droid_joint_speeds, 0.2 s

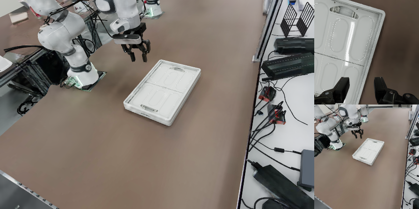R joints -11 -21 18 -149 9 129 79, 406 52 207, 0 1 -100, -98 -22 0, 44. Camera 880 -605 744, -35 56 -75, 90 41 -12

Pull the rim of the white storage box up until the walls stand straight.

[-0.05, 0.10, 0.18, -0.22, 0.04, 0.32, 0.50, 0.30]
